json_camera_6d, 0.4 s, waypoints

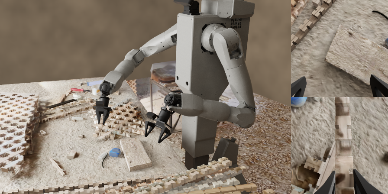R -260 151 1915, -8 94 -34, -99 -5 12, 24. L 37 205 1635, -47 87 -16, -69 -25 68, 89. Base. Head 0 58. Camera 885, 0 -94 -34
{"right": {"position": [-0.260, 0.151, 1.915], "rotation": [-0.097, -0.344, -0.934, -0.992, -0.046, 0.120], "gripper": 0.024}, "left": {"position": [0.037, 0.205, 1.635], "rotation": [-0.554, -0.424, -0.717, -0.690, -0.247, 0.680], "gripper": 0.089}, "base": [0.000, 0.000, 0.000], "head": [0.000, 1.018]}

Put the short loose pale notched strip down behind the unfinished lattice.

{"right": {"position": [-0.415, 0.155, 1.952], "rotation": [-0.344, -0.352, -0.871, -0.899, -0.145, 0.413], "gripper": 0.000}, "left": {"position": [0.041, 0.207, 1.665], "rotation": [-0.679, -0.484, -0.552, -0.458, -0.309, 0.833], "gripper": 0.089}, "base": [0.000, 0.000, 0.000], "head": [0.000, 1.019]}
